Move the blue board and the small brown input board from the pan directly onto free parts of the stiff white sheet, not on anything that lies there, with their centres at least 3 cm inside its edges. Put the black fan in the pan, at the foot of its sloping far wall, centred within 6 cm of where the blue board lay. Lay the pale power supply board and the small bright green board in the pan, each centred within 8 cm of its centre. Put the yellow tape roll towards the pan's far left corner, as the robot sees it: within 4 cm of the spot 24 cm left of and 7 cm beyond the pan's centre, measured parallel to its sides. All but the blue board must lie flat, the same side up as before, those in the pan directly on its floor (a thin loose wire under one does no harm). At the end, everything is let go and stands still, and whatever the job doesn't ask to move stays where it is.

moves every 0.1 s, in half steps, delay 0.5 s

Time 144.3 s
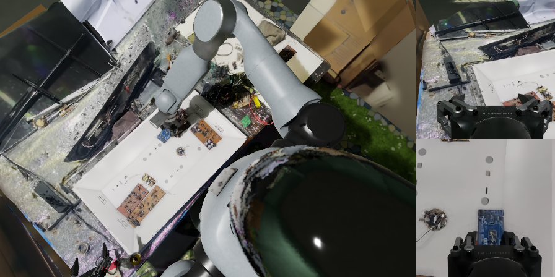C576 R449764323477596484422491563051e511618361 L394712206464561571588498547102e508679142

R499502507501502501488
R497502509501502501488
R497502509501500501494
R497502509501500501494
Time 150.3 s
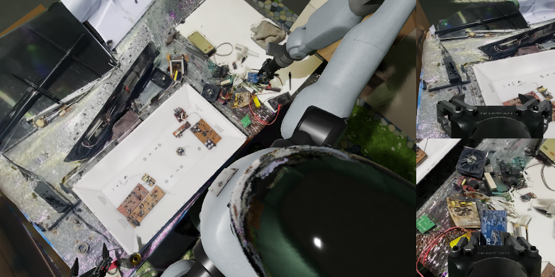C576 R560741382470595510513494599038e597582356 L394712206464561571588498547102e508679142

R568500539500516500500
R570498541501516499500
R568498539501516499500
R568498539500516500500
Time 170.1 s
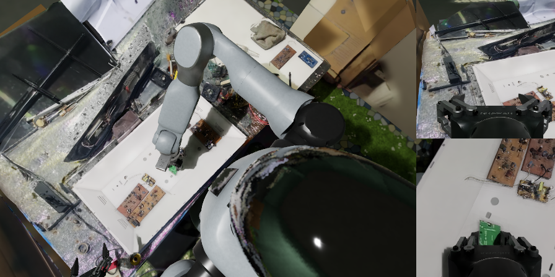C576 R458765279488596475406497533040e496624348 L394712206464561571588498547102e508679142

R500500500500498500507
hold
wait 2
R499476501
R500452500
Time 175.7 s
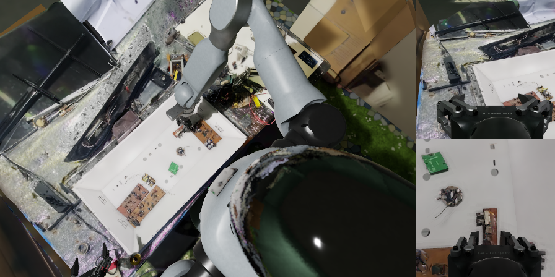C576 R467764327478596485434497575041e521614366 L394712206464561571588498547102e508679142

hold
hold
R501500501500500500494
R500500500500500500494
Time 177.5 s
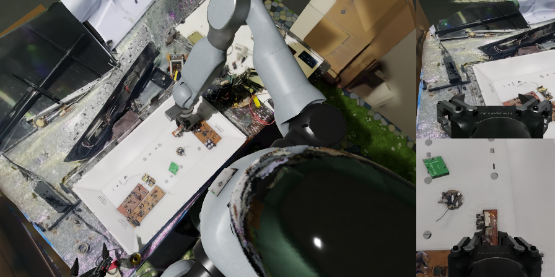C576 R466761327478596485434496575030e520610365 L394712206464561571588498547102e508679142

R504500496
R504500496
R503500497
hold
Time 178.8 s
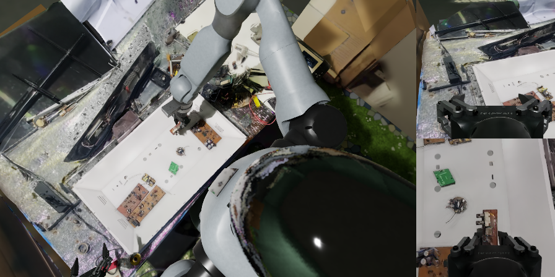C576 R466749326478596485434496575030e524601365 L394712206464561571588498547102e508679142

R564482532500516500500
R562482534501516501500
R561486535501518501500
R562488534500518500500
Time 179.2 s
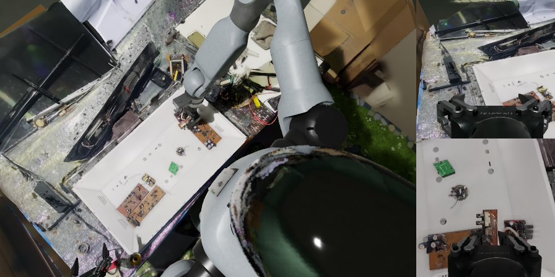C576 R478746332476596487443497582030e538598369 L394712206464561571588498547102e508679142

R562490534500518500500
R562490534500518500500
R564494535500516500500
R562494536501516501500
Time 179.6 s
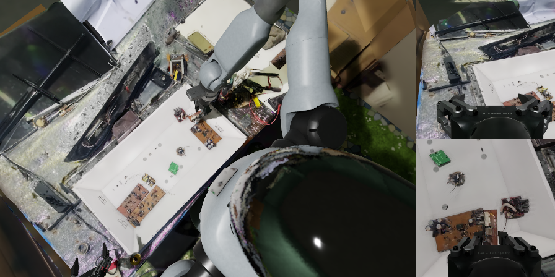C576 R489743338475596490451496587030e551595370 L394712206464561571588498547102e508679142

R564496535499518501500
R562498534499518501500
R562500536500518500500
R562500536500518500500
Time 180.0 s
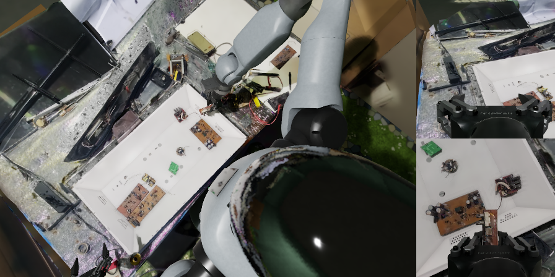C576 R503741346474596494464496593030e568592369 L394712206464561571588498547102e508679142

R562500536501518501500
R564500538501518501500
R565498539501518499500e522474480
R567498541501518499500
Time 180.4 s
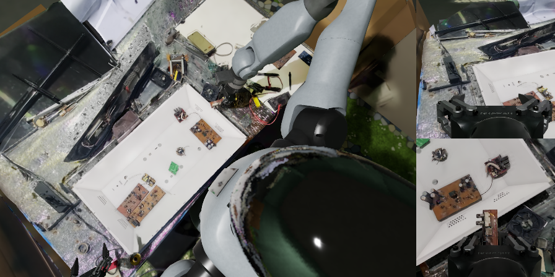C576 R514740352473596496474496596030e581591367 L394712206464561571588498547102e508679142

R567500541501518499500
R568500542501518499500
R568498542501518499500
R568498542501518499500
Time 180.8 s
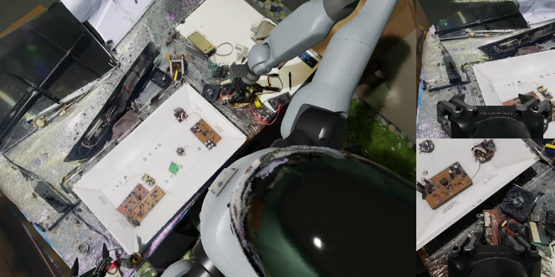C576 R526740358472596499486497599030e591589362 L394712206464561571588498547102e508679142

R568500542501518499500
R570500543501518499500
R571498542501518499500
R570498543501518499500
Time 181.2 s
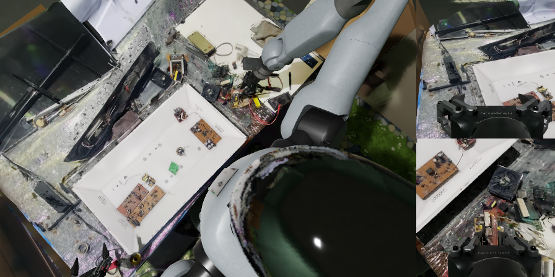C576 R540740365473596503500497600030e594584359 L394712206464561571588498547102e508679142

R568498542501516499500
R570498543503516500500
R571498542503518500500
R571498542503518497500
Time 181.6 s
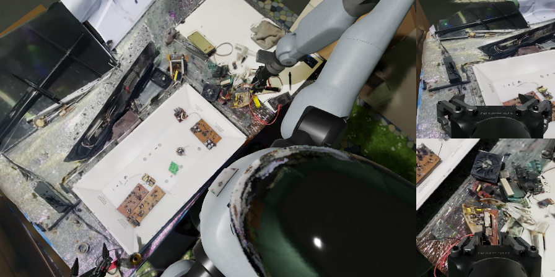C576 R553740372473596506513497599030e595581357 L394712206464561571588498547102e508679142

R570500541501518499500e499500501
R567500541501518499500
R574500539501518499500
R570500538501518499500
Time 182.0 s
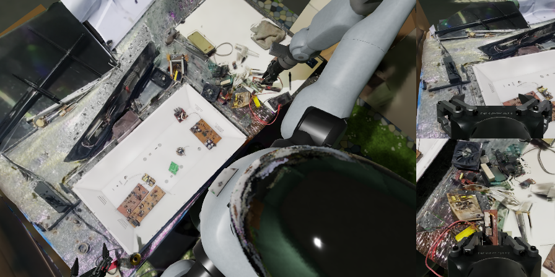C576 R566740379474596509524497597030e596580356 L394712206464561571588498547102e508679142

R571500539501518499500
R567498541501516499500
R571498542501516499500
R568498542501516499500
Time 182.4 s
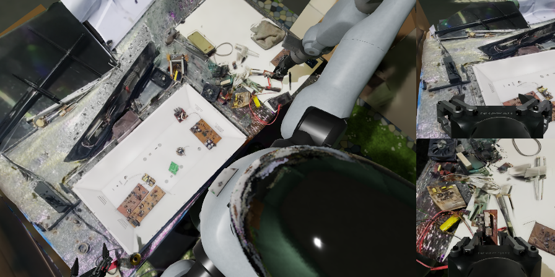C576 R579740387476596513537497593030e596580356 L394712206464561571588498547102e508679142

R570498541501518499500
R570498541503518500500
R572498541501516499500
R571498539501516499500
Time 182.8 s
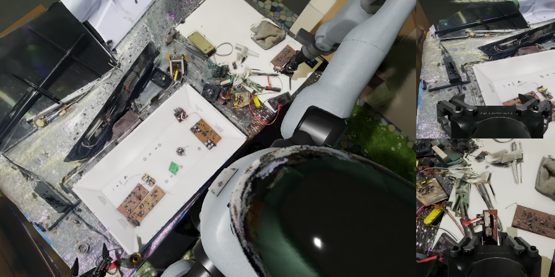C576 R590740392478596515546497589030e598582356 L394712206464561571588498547102e508679142

R570502543503516497500
R571508539501516499500
R560528534501514499500
R553544529501510499500
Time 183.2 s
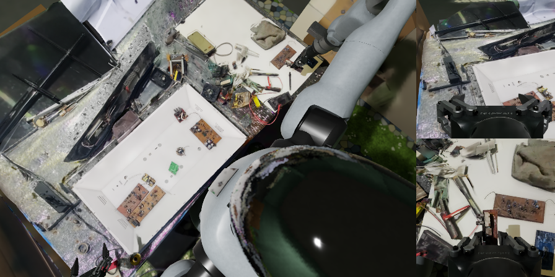C576 R604740400479596518558497581030e601586356 L394712206464561571588498547102e508679142

R527560518501506499500
R514560511
R503540508
R504532507
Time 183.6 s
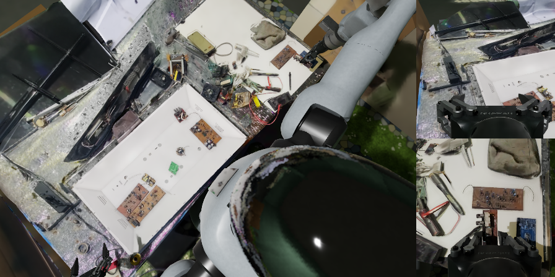C576 R615741407481596520566497575030e604591356 L394712206464561571588498547102e508679142

R506532508
R503534503
R503526506
R503516508
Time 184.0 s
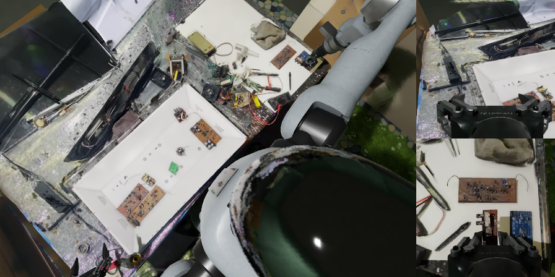C576 R621753409483596521570497572030e610604356 L394712206464561571588498547102e508679142

R503512508
R503510506
R501510504
R501510507
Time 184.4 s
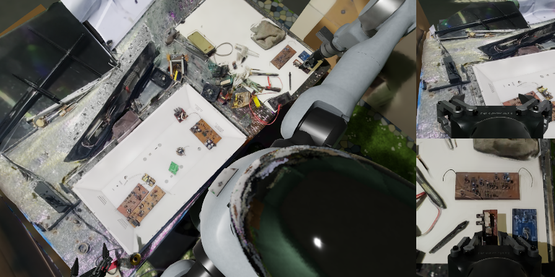C576 R622759409483596521570497572030e613610355 L394712206464561571588498547102e508679142

R501510507
R501510507
R503508506
R503502506
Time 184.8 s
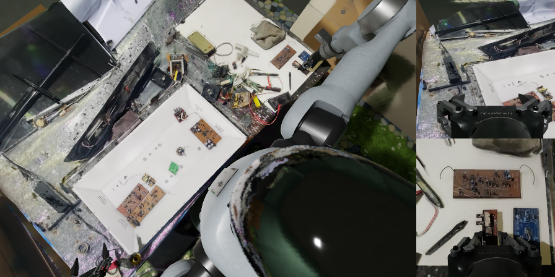C576 R622763410483596521570496572030e614613354 L394712206464561571588498547102e508679142

R503498506
R501498504
R501498504
R501498504
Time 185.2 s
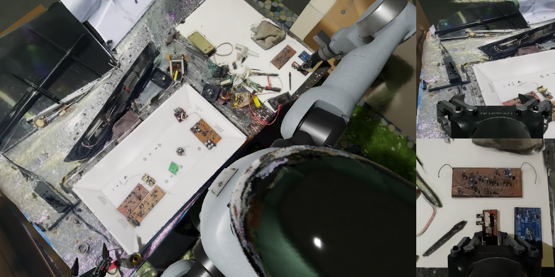C576 R622765410483596521570497572030e615615354 L394712206464561571588498547102e508679142

R501498504
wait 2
R501500501500500500524
R501500501500500500524
R500500500500500500519
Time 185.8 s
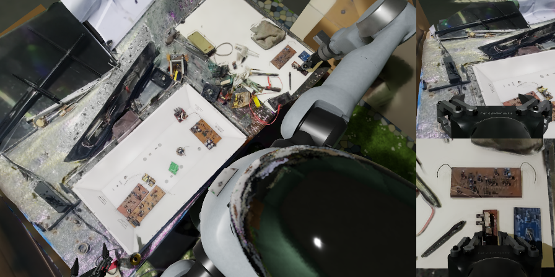C576 R622765410484596521570496572030e615616354 L394712206464561571588498547102e508679142

R499500499499500501506
hold
hold
hold
R499476499
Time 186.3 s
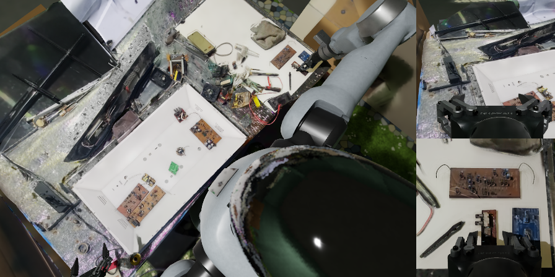C576 R622765411484596522570496572049e615616354 L394712206464561571588498547102e508679142

R499450499
R501430499
R500430494
R490434485499494499500
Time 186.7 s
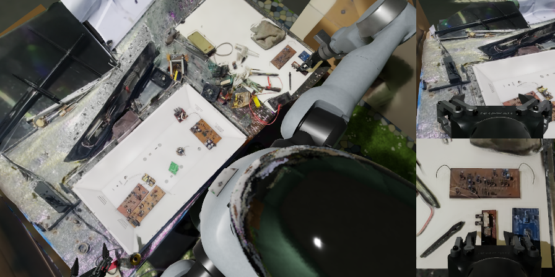C576 R622765411483596521570496572052e615615354 L394712206464561571588498547102e508679142

R480436480500490500500
R466446472500488500500
R457456466499486499500
R445472462499482499500
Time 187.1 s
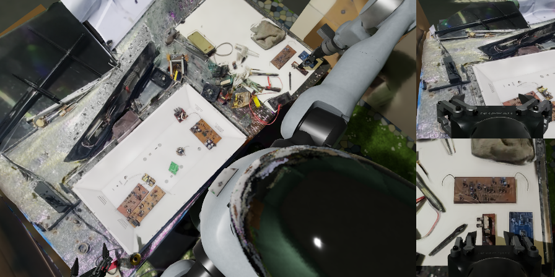C576 R621755411483596522570496571052e611606355 L394712206464561571588498547102e508679142

R440482461500480500500
R435492458499480501500
R437498458499480501500e470478507
R436498462499478501500e469480509
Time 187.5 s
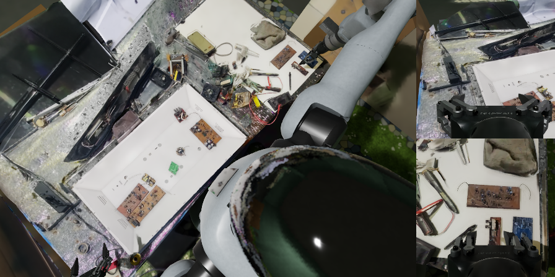C576 R616743407482596521565496576052e605594356 L394712206464561571588498547102e508679142

R439500459497478500500
R438500461500480500500
R436500459500480500500
R435498458499478501500
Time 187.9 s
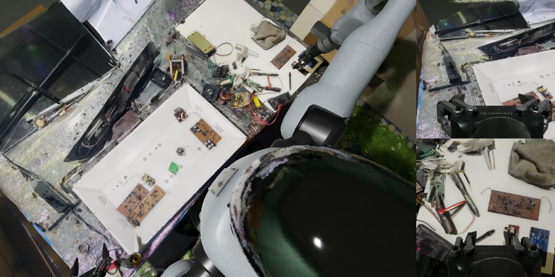C576 R607740401480596518555496583052e601587356 L394712206464561571588498547102e508679142

R435498461499478501500
R438500461500480500500
R438500461500480500500
R437498458499478501500
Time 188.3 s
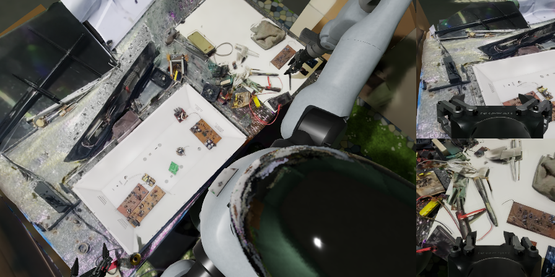C576 R593741393477596515540496591052e596583357 L394712206464561571588498547102e508679142

R438498461499478501500
R439500459500480500500
R438500461500480500500
R437500458497480500500
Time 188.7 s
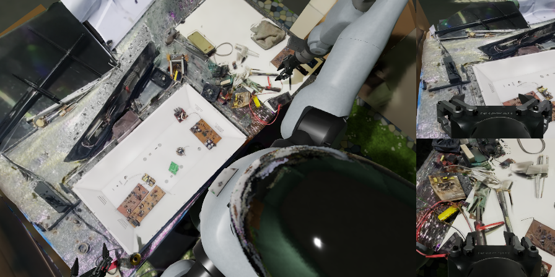C576 R582741386475596512528496596052e593580357 L394712206464561571588498547102e508679142

R438500461500478500500e472496509
R438506461500480500500e475504511
R442512459497482500500
R464510476499488501500
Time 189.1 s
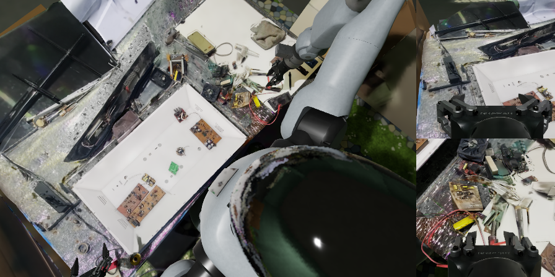C576 R568741378473596507511496599052e589579358 L394712206464561571588498547102e508679142

R473520485500492500500
R476530485
R470528485499494501500
R483520489
